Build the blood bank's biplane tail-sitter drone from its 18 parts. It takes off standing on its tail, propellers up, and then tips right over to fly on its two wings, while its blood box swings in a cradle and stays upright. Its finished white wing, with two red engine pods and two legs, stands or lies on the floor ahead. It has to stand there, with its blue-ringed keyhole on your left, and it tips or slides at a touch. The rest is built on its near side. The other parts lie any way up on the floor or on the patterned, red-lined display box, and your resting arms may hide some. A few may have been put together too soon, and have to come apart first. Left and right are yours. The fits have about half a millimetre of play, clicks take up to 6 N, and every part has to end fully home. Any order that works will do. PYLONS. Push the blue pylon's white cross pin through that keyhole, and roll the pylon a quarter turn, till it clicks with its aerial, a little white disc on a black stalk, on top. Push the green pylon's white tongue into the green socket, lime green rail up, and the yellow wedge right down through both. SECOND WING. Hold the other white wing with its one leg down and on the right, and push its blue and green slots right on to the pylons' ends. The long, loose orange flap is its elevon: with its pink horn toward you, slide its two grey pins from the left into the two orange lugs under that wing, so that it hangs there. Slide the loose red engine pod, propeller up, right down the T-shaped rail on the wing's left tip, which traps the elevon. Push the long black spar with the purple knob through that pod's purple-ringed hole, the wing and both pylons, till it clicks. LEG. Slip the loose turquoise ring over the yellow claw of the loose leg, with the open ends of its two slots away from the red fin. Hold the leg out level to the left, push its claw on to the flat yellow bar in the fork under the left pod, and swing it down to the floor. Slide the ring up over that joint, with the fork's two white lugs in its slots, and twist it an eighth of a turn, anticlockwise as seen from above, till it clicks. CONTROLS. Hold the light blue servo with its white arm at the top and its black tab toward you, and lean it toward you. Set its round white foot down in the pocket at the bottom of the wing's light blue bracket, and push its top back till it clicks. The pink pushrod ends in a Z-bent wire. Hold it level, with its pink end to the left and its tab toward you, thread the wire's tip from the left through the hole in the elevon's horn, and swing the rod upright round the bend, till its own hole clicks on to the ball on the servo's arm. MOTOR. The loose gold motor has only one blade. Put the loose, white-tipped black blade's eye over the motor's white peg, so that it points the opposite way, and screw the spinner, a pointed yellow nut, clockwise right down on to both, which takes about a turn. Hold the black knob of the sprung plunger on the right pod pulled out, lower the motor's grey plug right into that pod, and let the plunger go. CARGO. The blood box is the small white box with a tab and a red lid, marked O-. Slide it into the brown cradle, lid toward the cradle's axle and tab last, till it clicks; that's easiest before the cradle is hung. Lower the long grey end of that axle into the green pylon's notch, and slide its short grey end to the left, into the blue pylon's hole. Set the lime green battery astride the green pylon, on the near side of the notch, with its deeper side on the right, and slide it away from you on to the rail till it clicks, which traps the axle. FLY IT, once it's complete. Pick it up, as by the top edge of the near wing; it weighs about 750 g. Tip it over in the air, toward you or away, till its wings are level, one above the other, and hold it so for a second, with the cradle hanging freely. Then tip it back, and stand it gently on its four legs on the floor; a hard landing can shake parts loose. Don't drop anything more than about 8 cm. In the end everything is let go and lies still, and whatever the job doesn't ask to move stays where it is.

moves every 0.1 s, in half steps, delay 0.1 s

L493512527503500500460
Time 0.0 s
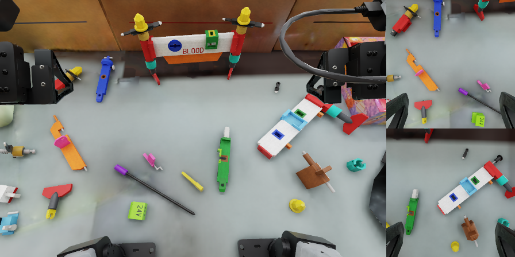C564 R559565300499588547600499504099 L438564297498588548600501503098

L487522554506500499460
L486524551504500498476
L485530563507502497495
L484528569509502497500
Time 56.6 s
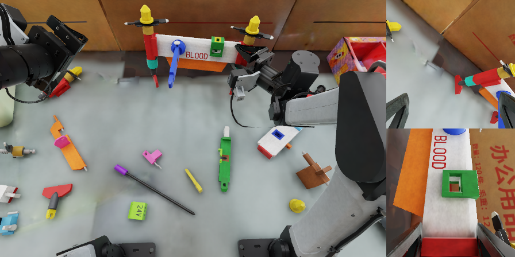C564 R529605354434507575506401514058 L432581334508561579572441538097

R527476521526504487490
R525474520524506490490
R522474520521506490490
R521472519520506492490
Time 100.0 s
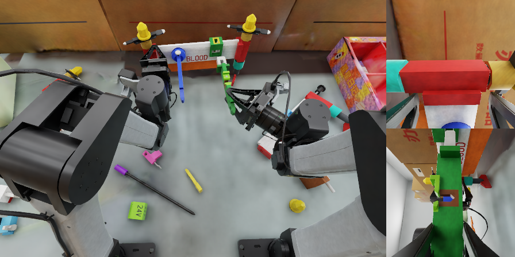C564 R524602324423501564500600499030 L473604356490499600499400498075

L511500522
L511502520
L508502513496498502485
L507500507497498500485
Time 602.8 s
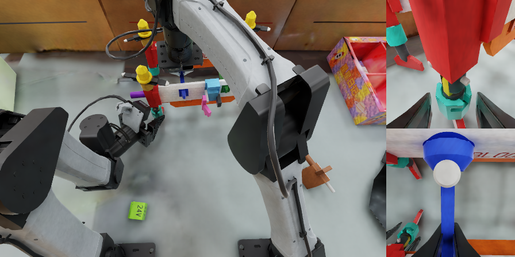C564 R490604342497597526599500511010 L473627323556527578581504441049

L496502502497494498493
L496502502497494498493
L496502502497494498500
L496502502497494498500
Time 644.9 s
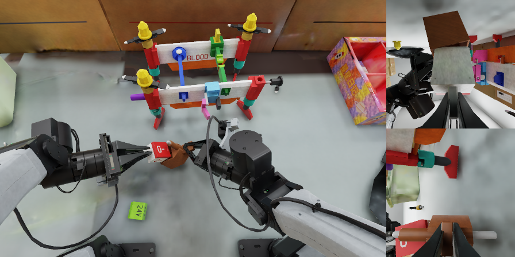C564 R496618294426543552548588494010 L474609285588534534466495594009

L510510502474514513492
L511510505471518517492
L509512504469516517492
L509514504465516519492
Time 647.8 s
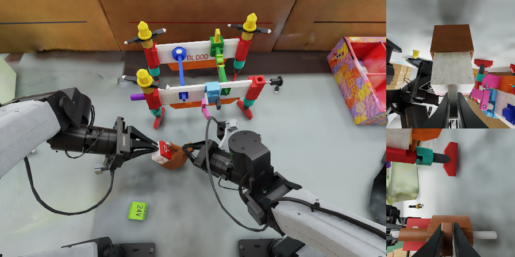C564 R495619293426544551548588493010 L478612289584553507480519596009

R500496503 L501504498508496496492
R499496502 L504504498508492499492
R499494502 L507502500504494501492
R499492502 L506500502503498502492
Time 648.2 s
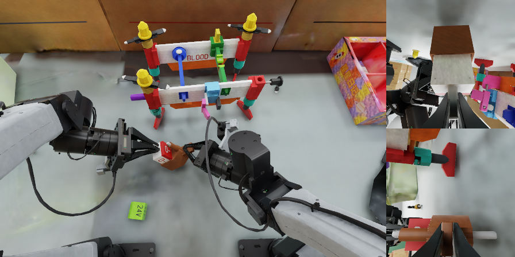C564 R496619293426545551548587493010 L478613288585552509480517596009

R499494502 L505500503
R499494502 L505500503
R499494502 L503498502
R499494502 L503498502
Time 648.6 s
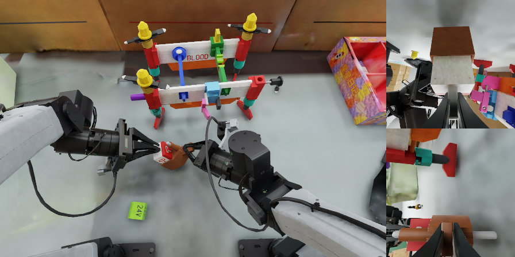C564 R496619293426544551548587493010 L478613288584553509479517596009

R499496502 L502498504
R499496502 L502498504
L503498502
hold
hold
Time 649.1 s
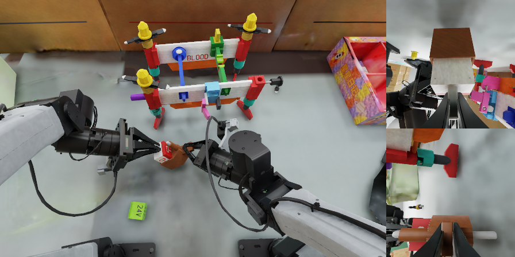C564 R495618294426544551548588494010 L479614289584553509479517596009

hold
hold
hold
hold
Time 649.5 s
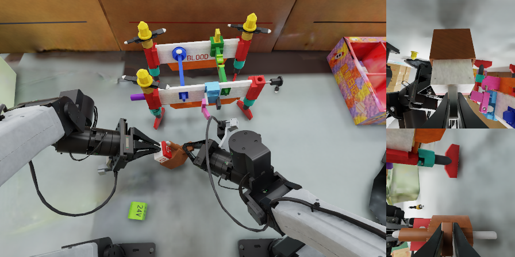C564 R495618294426543551548588494010 L479614289584553509479517596009

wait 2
L500496500500500500514
L500498500500500500505
hold
R499506492
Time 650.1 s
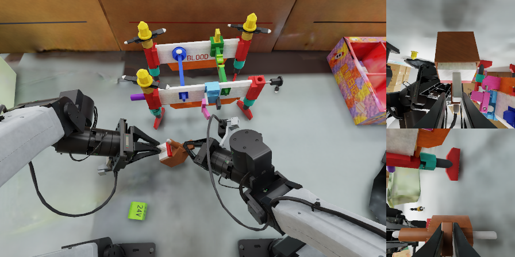C564 R496618295426543553547588494010 L479614289584553509479516596015

R499506492
R499506492
R499506492
R499506492 L503504500
R499506494 L506510499
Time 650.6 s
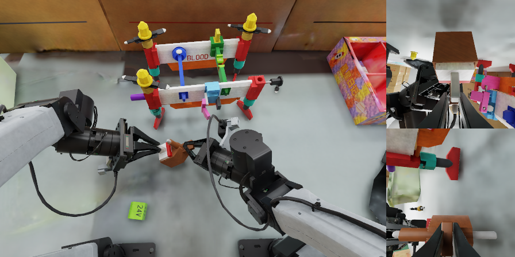C564 R496617295426543553547588494010 L479614289584553509479516596013

R501506496 L510516500
R501504496 L512520501
L513520502
L512520504
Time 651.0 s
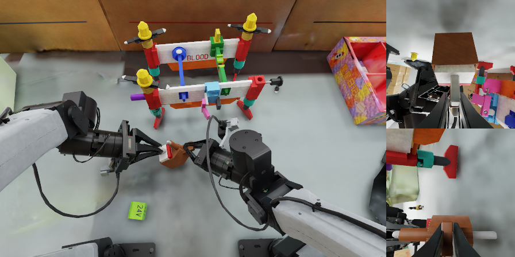C564 R496618294426544551548588493010 L480615288584554509479517596013

L512520504
L511520505503502500500
L511522505
L511522505
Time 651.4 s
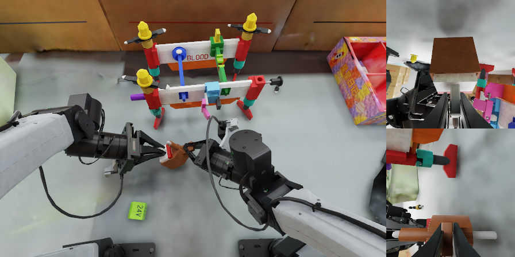C564 R496618294426544551548588493010 L481618288584554509479517596013

L511526505
L511526505
L509522504
R498494503 L504514505
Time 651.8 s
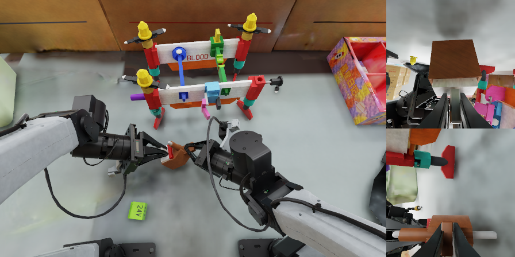C564 R497619294428545552549587492010 L483620288584554509479516597013

R495492504 L501506506
R493490503 L498502503
R493492503 L495496504
R495492504 L497498505
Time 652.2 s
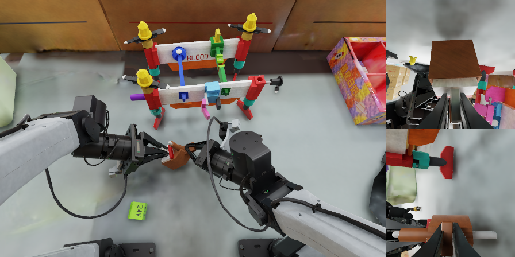C564 R497619294428545552549587492010 L483620288584554509479516597013

R495492504 L498498503
R496496502
L497502505
R502504501 L497502505
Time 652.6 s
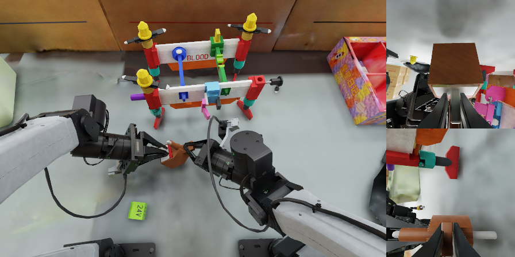C564 R496618294426543552547588494010 L483619288584554509479516596013

R502504501 L497502505
R502504501 L498502503
R502504501 L499502504
R502504501
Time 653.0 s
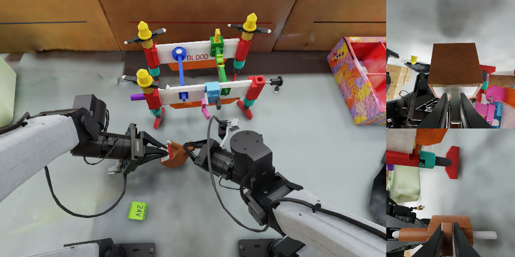C564 R496618294426543552547588494010 L483619288584554508480517597013

hold
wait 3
L503504500
L506508499
L508512499
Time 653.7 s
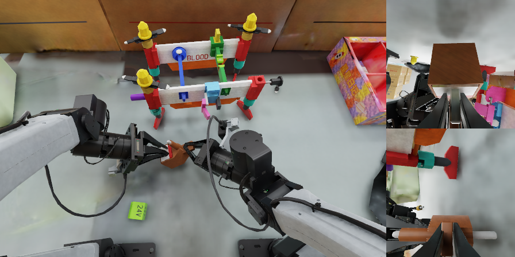C564 R496618294427543552547588494010 L483619288584553508480517597013

L509516497
L511520495
L511520495
R498496499 L508512496
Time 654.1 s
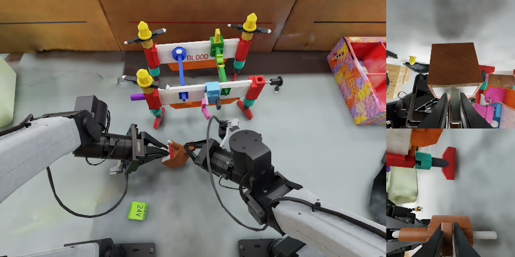C564 R496619294428545552548587492010 L483621289584553509480516597013

R496492499 L503506495
R496492499 L501500496
R496492499 L498496496
R496492499 L495492497
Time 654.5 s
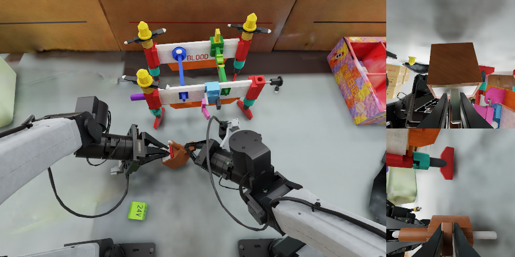C564 R497619294428545552549587492010 L483621289584553509479516597013

R496492499 L494488498
R497496498 L495492497
L498496496
L498500496
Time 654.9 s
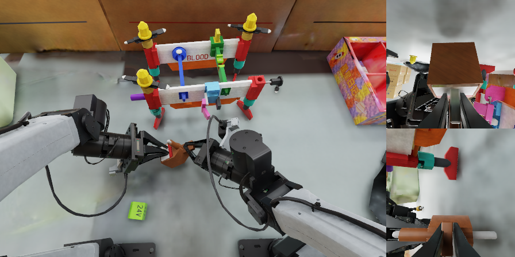C564 R496618294427543552547588494010 L483619289585553509480516597013

hold
hold
hold
L498494499
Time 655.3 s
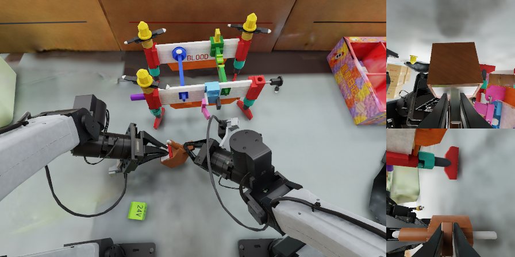C564 R496618294427543552547588494010 L483619289585553509480516597013

L496490499500500500500
L492482501
R503504500 L489476502
R504508501 L488472504
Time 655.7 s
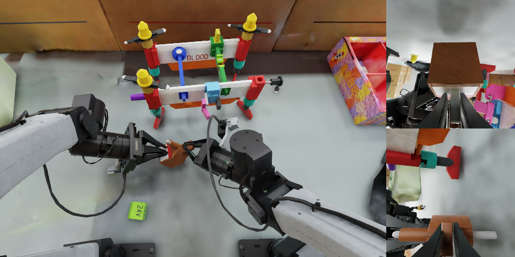C564 R495617294426542552546588495010 L482618288585553508480517597013

R506510499496504495491 L486470502
R506510499496504495491 L486470502
R506510499495502497491 L486470502
R504510498 L486468502
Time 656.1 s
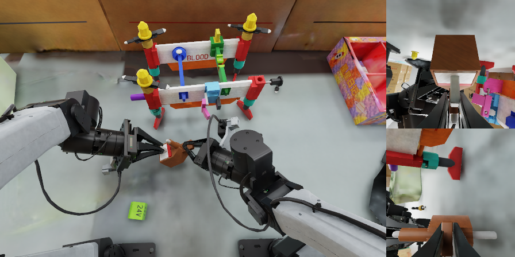C564 R496617294426542553546588495010 L480615289585552508480518596013

R504510498 L483464503
R503500502500500497491 L481458503
R504488508 L477452501
R508474513505502496491 L482466490510510507540
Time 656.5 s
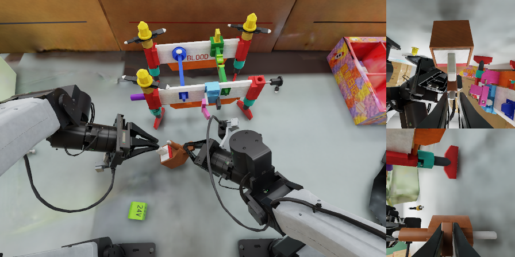C564 R496618294427544552548588493010 L478610290585552508480518596013

R510462517507502493491 L489482478514520515540
R514460515507502490491 L494500467517532521528
R518466513506502487491 L495508465522538525509
R524468504503502485491 L494510467525542527500
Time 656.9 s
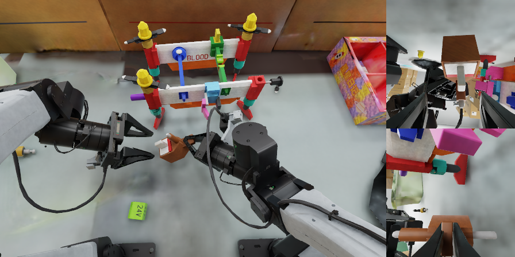C564 R496611296428542554548588496010 L476607288583556504487512598059

R529468501503502482491 L494512464527546528500
R532458496503502482491 L490510466527546528500
R537454492504502481491 L487510466527548528500
R543454481502502480491 L486510468524548524500
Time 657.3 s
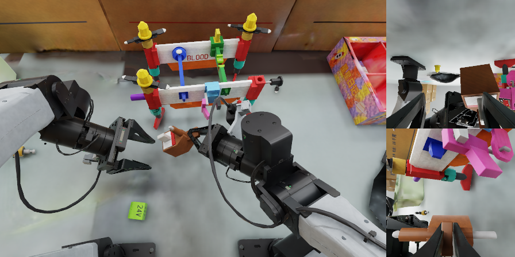C564 R500602297431543557552585499010 L475609282575566493508502600061

R546458473500502478491 L486508468524550524500
R550462464499502477491 L484508467523550523500
R553464456500502476491 L483506469523552523500
R551464462499502473491 L480504469521552522500
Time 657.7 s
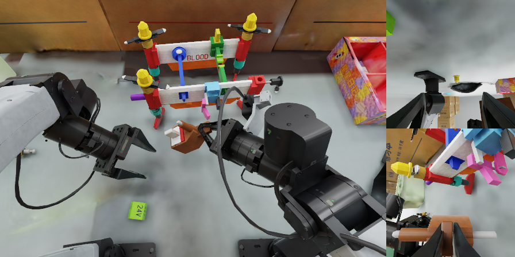C564 R506590294435545561558582501010 L474611277565574483531495595061

R548464470500502468491 L476502471522554520500
R534464507502502462491 L475500473519550518500
R524468536503502458491 L476500476517548517500
R516472550504502459491 L478498480514542515500
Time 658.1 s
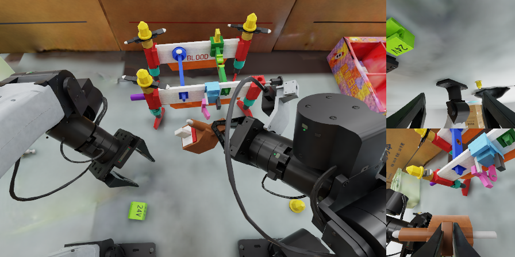C564 R511579291441549564567574504010 L472612273554580474553492584061

R513482562504502456491 L478498480514542515500
R511478564507502456491 L477496481515542513500
R512472557510502461491 L479496485514538512500
R509466565511500459491 L479496488512534511500
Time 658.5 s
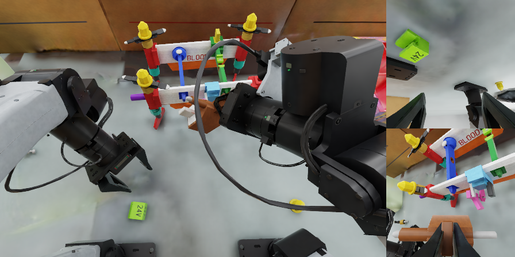C564 R512576301452559565579561502010 L470612270546583468567492574061

R505472569509498455491 L482496490512532511500
R505482562506498460491 L486496492510526510500
R503490566506498460491 L488494496510518507500
R504496568505498457491 L490494500508510506500
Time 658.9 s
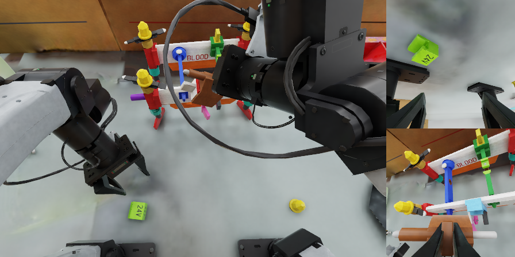C564 R511569313465563569589545505010 L468613267538586464578492563061

R500496563505498462491 L493494503507506505500
R497504571505498462491 L495494504507506505500
R497512574504498463491 L494494505507504505500
R498512572501498467491 L497496505506504502500
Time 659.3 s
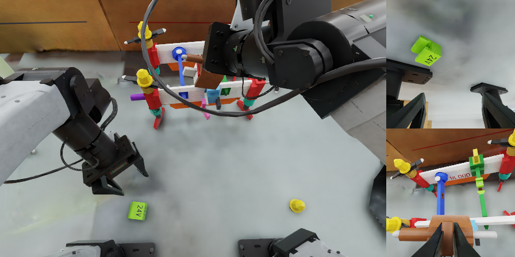C564 R510568324475566571595529507010 L467612267536586464579492561061

R496522575501498467491
R498524572501498467491
R500524570501498467491
R502520546500498476491
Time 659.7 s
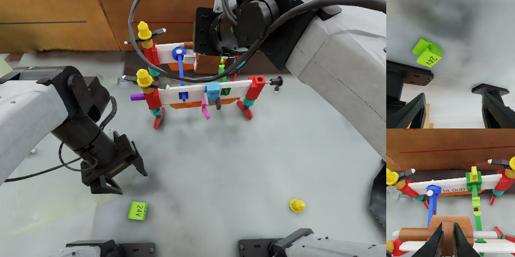C564 R508570336484568572599515508010 L467612268534587466580492559061

R504520537500498478491
R505520531501498481491
R502522536501498481491
R500526534500498483491
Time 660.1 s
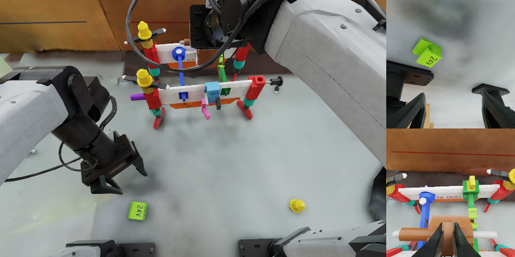C564 R507572341489569572599507509010 L467612268534587466580492559061

R500522532500500486491
R499516529501500488491
R501508523501500491491
R500512517502500494491
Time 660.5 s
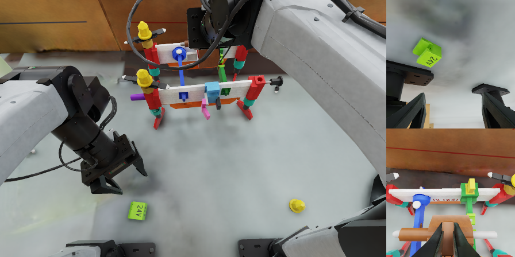C564 R507575345492570571600502509010 L467612268534587466580492559061

R501520513
R502526511
R501530508
R503530507497500493491
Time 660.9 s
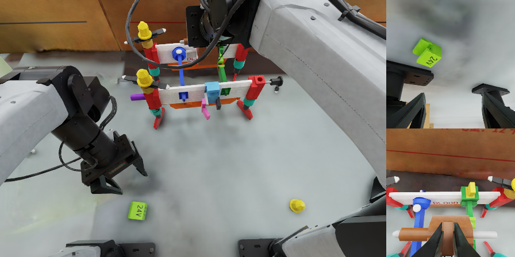C564 R507575346492569572600501509010 L467612268534587466580492559061

R503522507499500494491
R503518507
R503518507
R504520505
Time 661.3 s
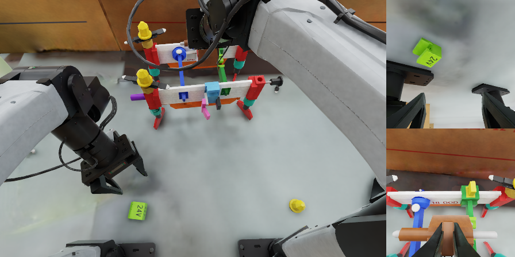C564 R507576346493569572600501509010 L467612268534587466580492559061

R502520504
R502516504
R500510503
R500506503
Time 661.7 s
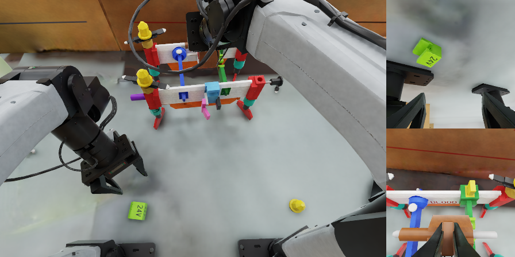C564 R507578346494569572600499509010 L467612268534587466580492559061

hold
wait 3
R498508499
R498518499499498502491
R497524498
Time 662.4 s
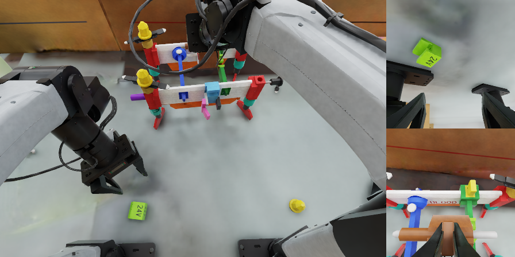C564 R507578347494569572600499509010 L467612268534587466580492559061

R496522499498498503491
R494518501
R496520502
R496528502
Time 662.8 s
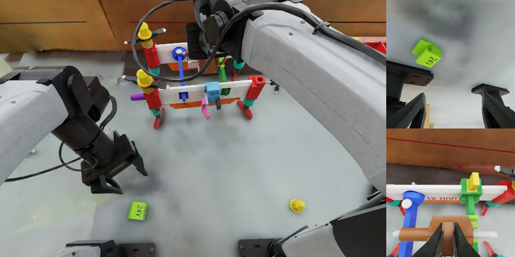C564 R507584346495571571600498509010 L467612268535587466580491559061

R497524500
R493508503504496505491
R497502505504498505491
R499500504504498505491
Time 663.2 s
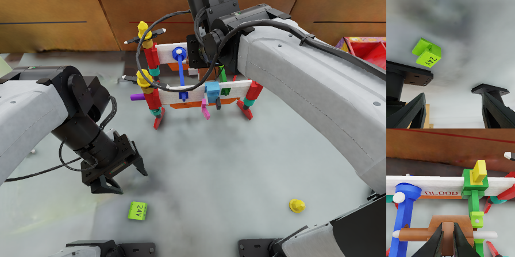C564 R507590346495571570599498510010 L467612268535587466580491559061

R500502503504498505491
R502508501
R502506501
R502502501503498507491
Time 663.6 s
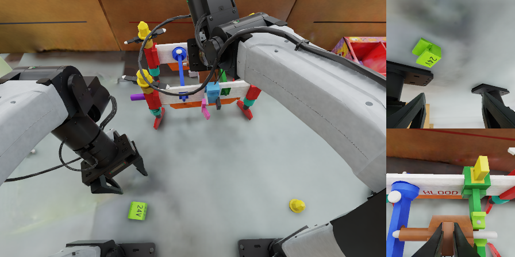C564 R507592346495571570599498510010 L467612268535587466580491559061

R500496503503498507491
R499490502504498505491
R499486502504498505491
R498488499
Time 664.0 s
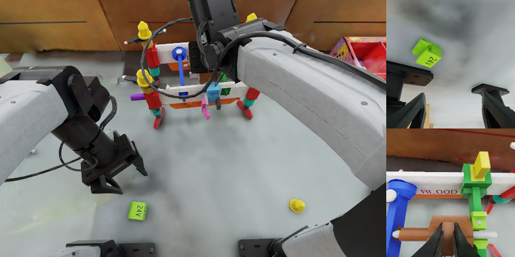C564 R508594347494571570599498510010 L467612268535587466580491559061

R498488499
R500488497
R500488497
R500488497
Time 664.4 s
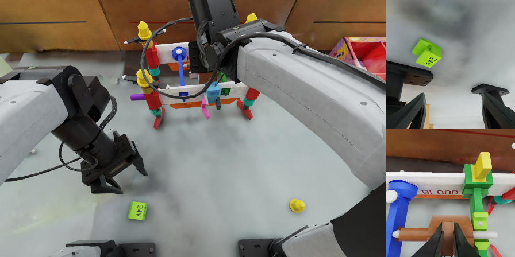C564 R508594347493571570599499510010 L467612268535587466580491559061

R501486498
R501486498
R501486498
R500492500
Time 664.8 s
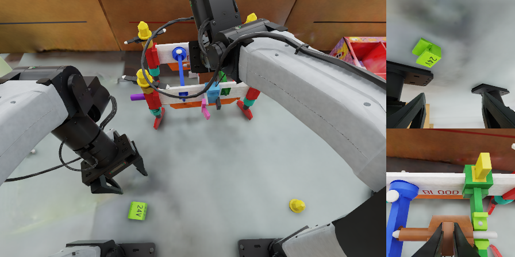C564 R508594347492571570599500511010 L467612268535587466580491559061

hold
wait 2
R500504500
R501506498503500500491
R501508498
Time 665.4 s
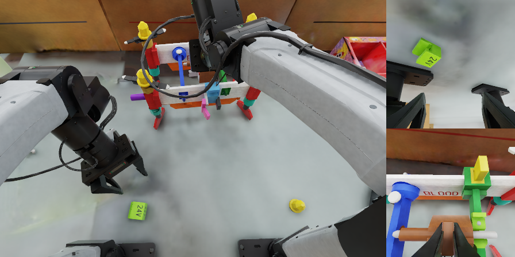C564 R508592346492570571599500511010 L467612268535587466580491559061

R501506498
R500498500
R499496502
R500500500
